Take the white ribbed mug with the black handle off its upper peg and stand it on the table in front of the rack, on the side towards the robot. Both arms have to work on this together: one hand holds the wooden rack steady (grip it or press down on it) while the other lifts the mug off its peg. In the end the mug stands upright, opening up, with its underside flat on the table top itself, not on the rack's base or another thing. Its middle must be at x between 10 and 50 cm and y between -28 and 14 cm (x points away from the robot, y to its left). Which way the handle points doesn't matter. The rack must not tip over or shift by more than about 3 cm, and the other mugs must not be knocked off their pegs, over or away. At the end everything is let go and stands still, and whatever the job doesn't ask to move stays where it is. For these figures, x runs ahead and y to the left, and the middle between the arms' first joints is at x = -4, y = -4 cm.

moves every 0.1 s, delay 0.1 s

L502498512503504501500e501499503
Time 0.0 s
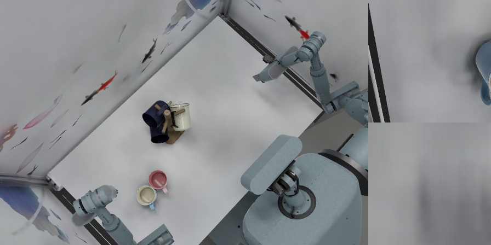C577 R587816381481596520571499571088e653807342 L429807242497600501569501573088e470795201

R498500498 L509490545509514505500e503497511
R498500498 L524478584518525508500e506495521
L546464610525534509500e509492529
L570449619528538510500e512491532
L590439610529538510500e513489533
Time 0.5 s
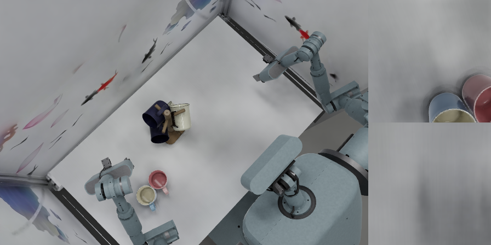C577 R587816381481596520571499571088e653807342 L444796283493593535592493538088e473793209

L597436589528536508500e513490529
L585445559522528505500e510491523
L555465531513517503500e506493515
L520488510504506502500e502497506
L502499501
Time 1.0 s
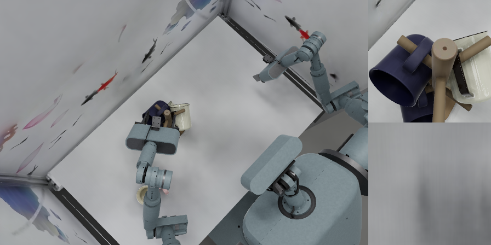C577 R587816381481596520571499571088e653807342 L484769319511572569599498486088e478789221

L498500499
L498500499
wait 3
R491502496498498503500e497502496
R465508483492494510500e488506485
R434512466485489519500e477510471
R411508451479488528500e470511458
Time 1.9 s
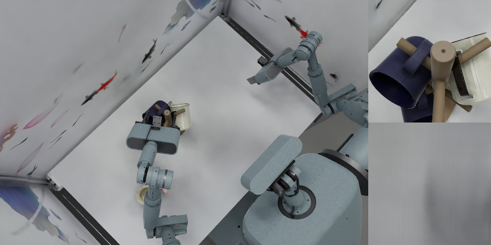C577 R576818376469595510565513575088e649808336 L484769319511572569599499486088e478789222

R401497440475490534500e466510448
R401482439472494537500e464506443
R412471448471499535500e465501445
R428467463473504531500e470498450
R448472477478506523500e478496459
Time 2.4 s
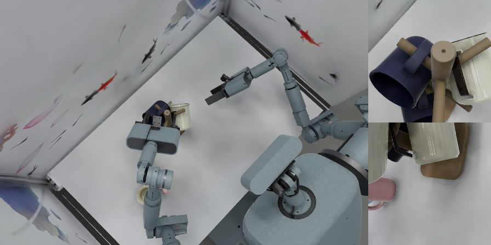C577 R522808346417544466522582553088e633812310 L484769319511572569599499486088e478789222

R472484488486504513500e487496475
R490494494495501505500e495498490
R499499498
hold
hold
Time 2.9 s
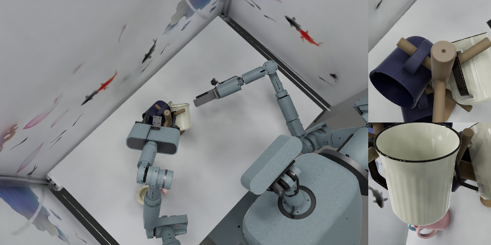C577 R515804343411530465514590542088e628811300 L484769319511572569599499486088e478789221

hold
R498501494499499500500 L501504500500500500495
R496502489 L503509500500500500495
R495503488500498499500 L503511499500500500489
R495503487500497499500e505502503 L503511499500500500489
R497502490e508503504 L502508499500500500489
R495503491499498499500 L502508500500501500489
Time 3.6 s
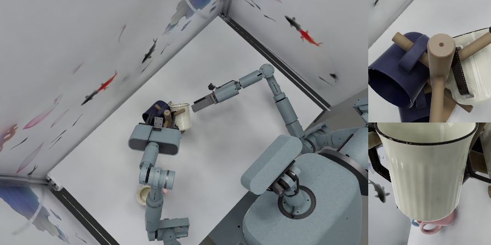C577 R513805337413530462513590542088e628811300 L485773319510571569599499486069e480791219

R492504490499497499500 L503509502500501500489
R492504490500497500500 L503510502499500500490
R492503490500497499500 L502510502499500500494
R492503490499497499500e501501507 L502510502
R493502493e503501507 L502508502
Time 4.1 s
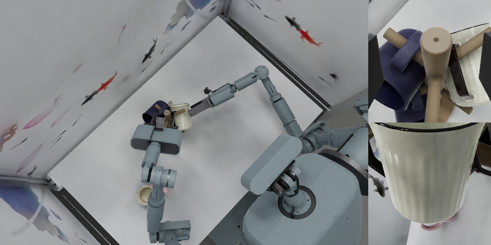C577 R510807332415531457512590542088e628811300 L486777320511571569599499486056e481793217

R493504494 L502507503
R492503496 L501506504
R493503496 L501506504
R493503496 L501505504
R494502496e502501506 L501504504
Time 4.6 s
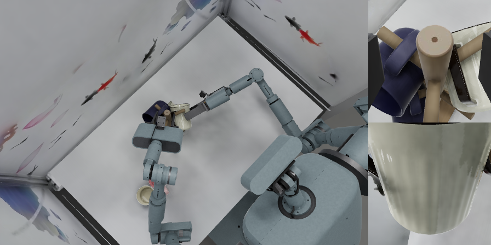C577 R506809329416531456512590541088e627811301 L487781322511572569599499486056e482795216

R495502497e503501507 L501504503
R495503497 L501504502
R495502498 L500503502
R497501498 L500502502e496500497
R497501498 L501502502500500500495
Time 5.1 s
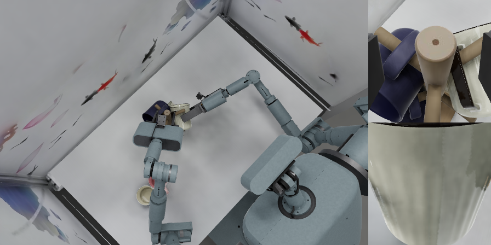C577 R503810328416531456512590541088e628811302 L487783323511572569599499486056e482795216

R497501498e501501506 L500503502500500500495
R497501498e502501506 L500503502500500500489
R497501498 L501503502500500500489
R497501499 L500502502500500500493
R498501499
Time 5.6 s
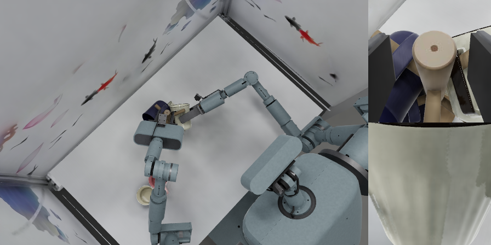C577 R501811327416531456512590541088e628811303 L487784325511571569599499486040e482795215

R498501499 L500502501
R498500499 L501502501
R498500499 L501502501
R498501499e501501506
R498501499e502501506 L500501501
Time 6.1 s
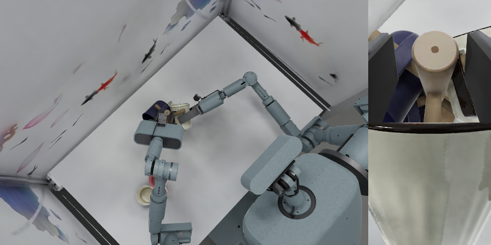C577 R500811325416531456512590541088e627811303 L487785325511572569599499486039e482795215

R499502499 L500501501
R498501499 L500502501
R498500499 L500502502
R498500499 L501501502
R498501499 L501501501
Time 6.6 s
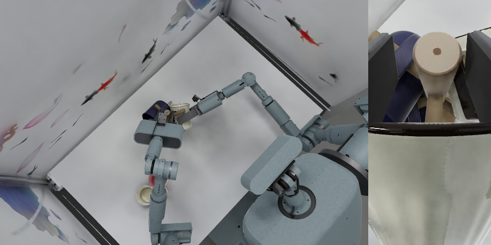C577 R499811326416531456512590541088e628811304 L487785326511572569599499486039e482795215

L500501500500500500495
L500501500500500500495
L500500500500500500489
L500500500500500500489
L500500500500500500489
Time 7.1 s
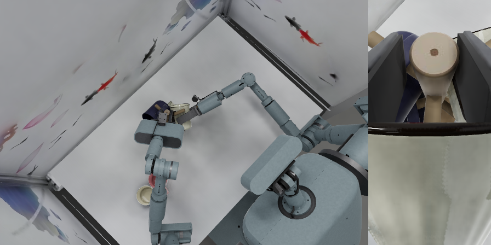C577 R499811325416531456512590541088e628811304 L488786326511572569599499485027e482795215

L500501500500500500489
L500500500500500500489
L499500500500500500495
L500500500500500500495
L500500500500500500495
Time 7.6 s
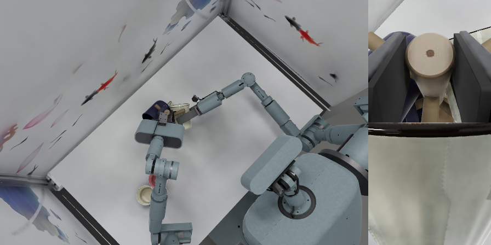C577 R499811325416531456512590541088e628811304 L488786326511572569599499485025e482795215

L500500500500500500505
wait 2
R500500500500499500494
R500500500500499500494
R500500501500500500487
R500500500500500500487
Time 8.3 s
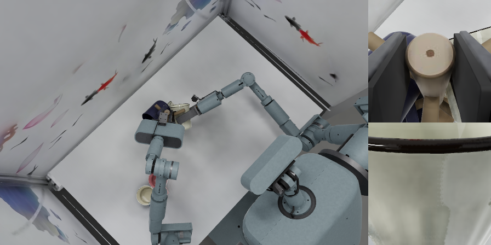C577 R498812326416531456512590541080e627811304 L488786326511572569599499485025e482795215

R500500500500500500487
R500500500500500500494
R500500500500500500494
R500500500500500500494
R500500500500500500504
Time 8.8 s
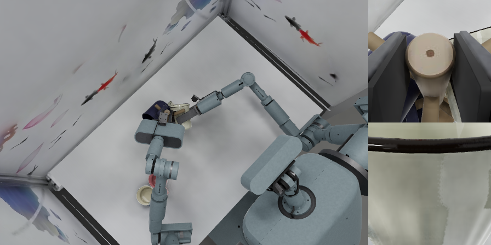C577 R498812326416531456512590541077e627811304 L488786326511572569599499485025e482795215

R501497502
R502494505
R507494506500502500500
R511494505
R512495505500502500500
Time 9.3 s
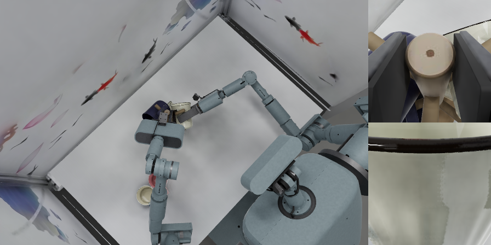C577 R501809327415531457512590541077e628812304 L488786326511572569599499485025e482795215

R511495505
R511495504500502500500
R512495505
R512495504
R510496504500502500500
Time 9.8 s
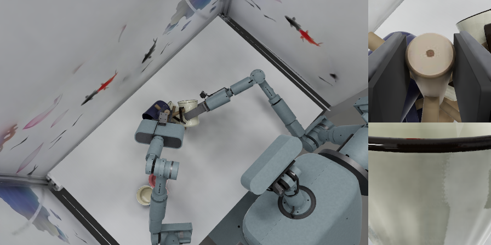C577 R507807329414532459514590541077e633812303 L488786326511572569599499485025e482795215

R509496504
R509496503
R508497503500501500500
R505498502
R513489504500503500500
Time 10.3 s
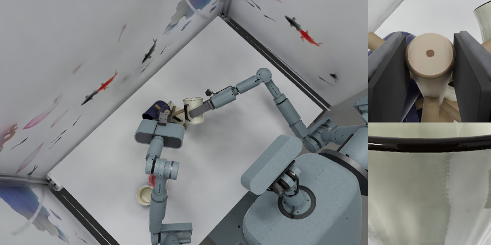C577 R511805331413532461515590541077e636813303 L488786326511572569599499485025e482795215

R521480508500504500500
R513488505
R503497501
hold
hold
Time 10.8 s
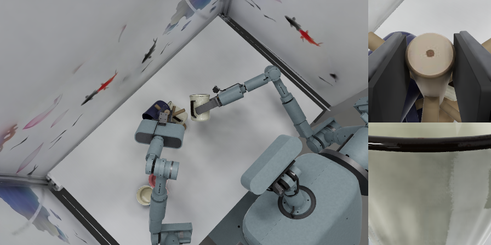C577 R517800333412532464516590540077e639813302 L488786326511572569599499485025e482795215

hold
R500501500e500500499
R500503499502499501500e502500498
R500507497505498502500e504500497
R501511495507497502500e506501495
R501513493509496502500e507501494
R501516492511496503500e508501492
R501519490512495504500e510501490
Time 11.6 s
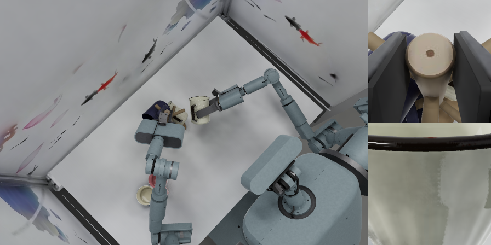C577 R517805331412533464509583555077e641814300 L488786326511572569599499485025e482795215

R502521489513494504500e511501490
R503522488514494505500e512500490
R503524486515494505500e513500488
R504526485516493505500e513500489
R505526484516493505500e513499489
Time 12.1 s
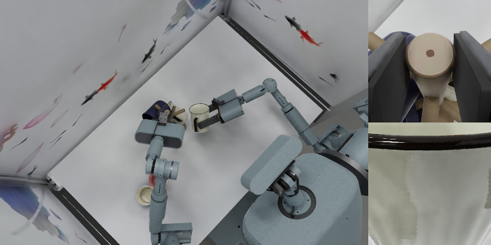C577 R518816324414534463494567574077e647814295 L488786326511572569599499485025e482795215

R505526484516493505500e513499488
R506526483517492505500e512499489
R507526483517492505500e513499489
R507526483516493505500e513498489
R508525483515493505500e512498489
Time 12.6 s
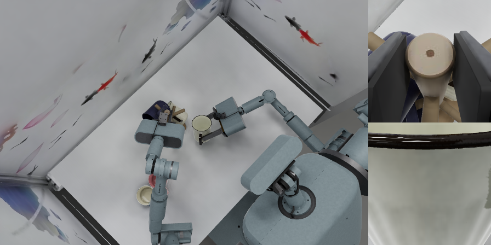C577 R522832315415537462475534591077e654813289 L488786326511572569599499485025e482795215

R508523483514493504500e511498490
R507521484513493504500e510498491
R507519485512493504500e509498492
R507517487510495503500e508498493
R506514488509496503500e508498493
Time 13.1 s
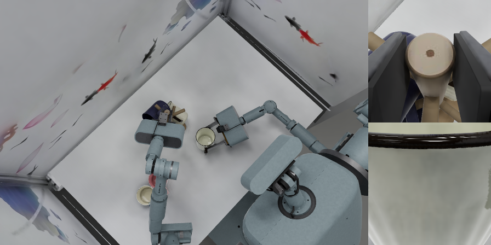C577 R525842307417540461461509592077e659812285 L488786326511572569599499485025e482795215

R505511490507496502500e505498495
R503509493505497501500e503499497
R502505496503498501500e502499498
R501502498e501500499
hold
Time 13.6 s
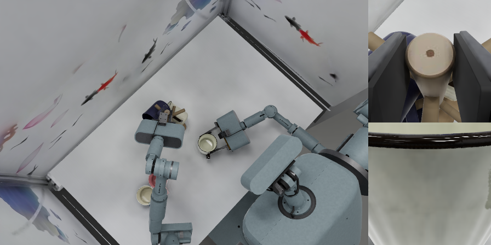C577 R527846304418541460456500590077e662811283 L488786326511572569599499485025e482795215

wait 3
R500501500
hold
R500502501
R500503500
R500503500
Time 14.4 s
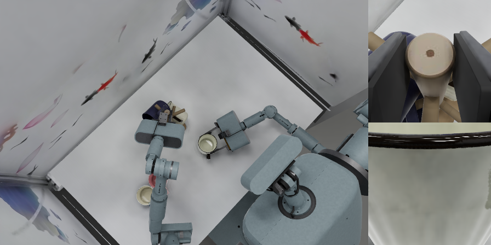C577 R527847304418541460456500590077e662811283 L488786326511572569599499485025e482795215

R500502500
R500503500
R500502500
R500502500
R500503500
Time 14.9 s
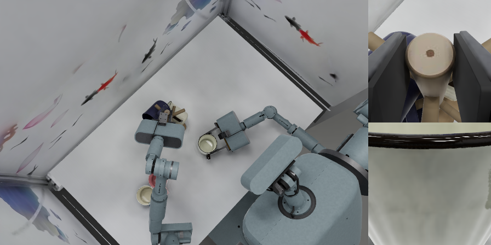C577 R527848304418541460456500590077e662811283 L488786326511572569599499485025e482795215

R500503500
R500503500
R501503500
R500502500
R500502500
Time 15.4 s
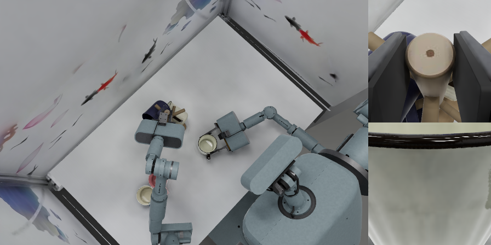C577 R527849304418541460456500590077e662811283 L488786326511572569599499485025e482795215

R500503500
R500503500
R500500500
R500500500
hold
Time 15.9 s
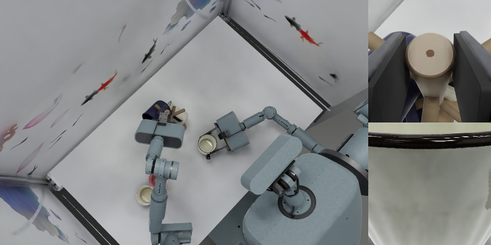C577 R527849304418540460456500590077e661811283 L488786326511572569599499485025e482795215

hold
R500501500500500500514 L500500500500500500531
R500501500500500500512 L500500500500500500531
L500500500500500500515
hold
hold
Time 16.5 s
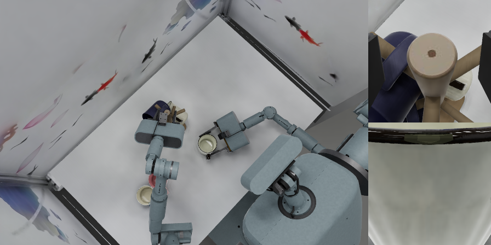C577 R527850304418540460456500590088e662811283 L488786326511572569599499485055e482795215

hold
R505497502 L500497498
R510494504 L499494495
R511494505 L499493494
R509496505 L499495495
R509494505 L499495496
R509492505 L499494495
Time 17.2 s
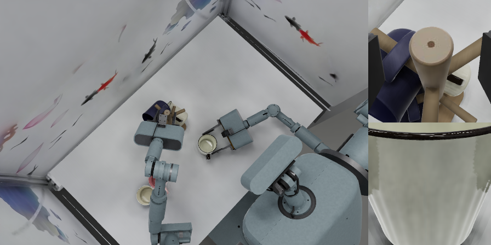C577 R531847306418540460456500590088e665811284 L487783324511572569599499485055e482795215

R510492504 L499493495
R510492504 L499494495
R510492505 L499494495
R507494504 L499495496
R506493503 L499495496
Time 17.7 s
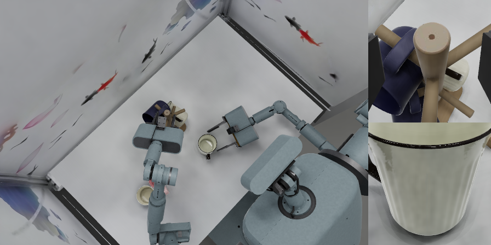C577 R536842309417540460457500590088e669811285 L487780321511572569599499485055e481794216

R506490503 L500494496
R506489503 L500494496
R506488503 L499494495
R506488503 L499494495
R506489503 L499493495
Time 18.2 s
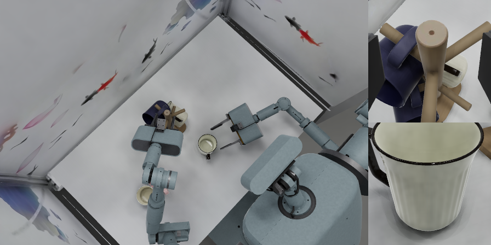C577 R539836310418540460457500590088e671810286 L487777318511572569599499485055e480793216

R506489503 L499494495
R504493502 L500496498
R505475503 L498486491
R508454504 L497475482
R504470503 L498484489
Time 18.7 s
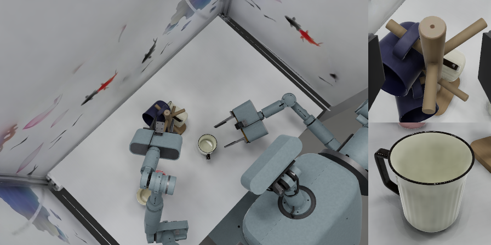C577 R543826311418540460457501590088e673810287 L486772314511572568599499485055e478792217

R500493501 L500496499
L500500500
hold
hold
hold
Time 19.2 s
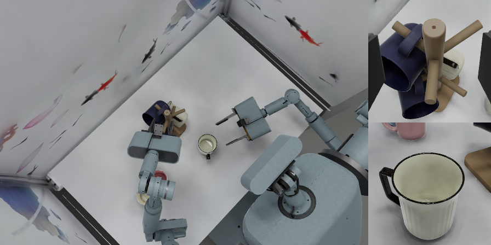C577 R543821312417540460457500590088e672811289 L485769312510572569599500485055e477790219

hold
hold
hold
hold
hold
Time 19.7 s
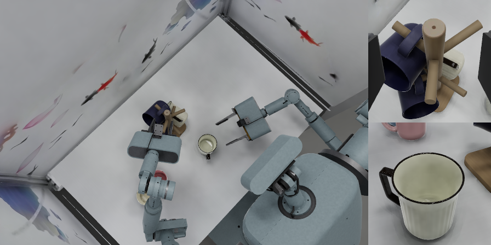C577 R543821312417540460457500590088e672811289 L485769312510572569599500485055e477790219

hold
hold
hold
hold
hold
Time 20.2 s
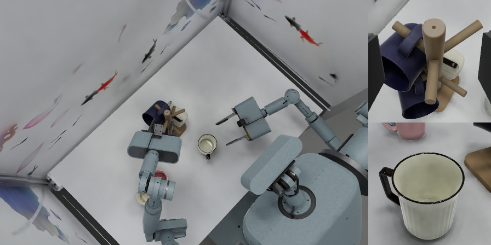C577 R543821312417540460457500590088e672811289 L485769312510572569599500485055e477790219

done
